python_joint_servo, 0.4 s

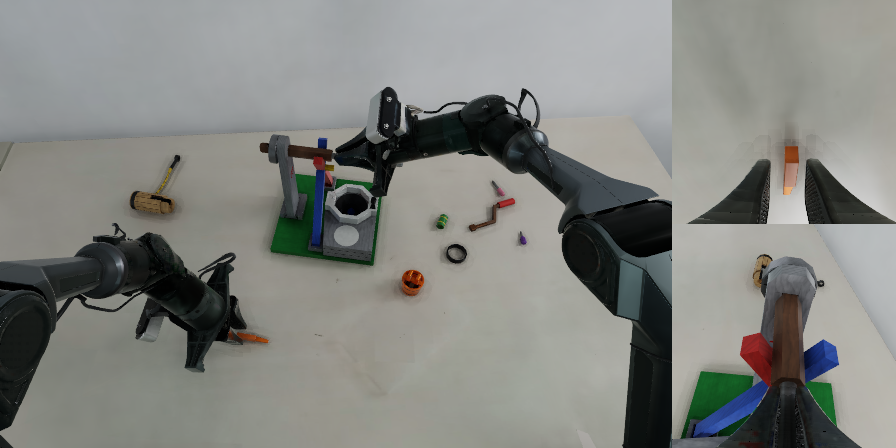R joints 14 130 -103 68 55 -106, 493 -12 183, 24 85 -47, 97 -20 14, 10. L joints -4 109 -47 -36 40 -61, 264 173 31, -6 -34 -94, 98 -18 0, 21. Camera -2 27 714, 56 -3 -83, -5 -100 0
right.servo_j([0.242, 2.277, -1.797, 1.195, 0.956, -1.856])
right.gripper.move(0.010)
left.servo_j([-0.078, 1.896, -0.827, -0.631, 0.703, -1.066])
left.gripper.move(0.021)

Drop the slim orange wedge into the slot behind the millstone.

right.gripper.move(0.000)
left.servo_j([-0.095, 1.933, -0.817, -0.672, 0.651, -1.029])
left.gripper.move(0.020)
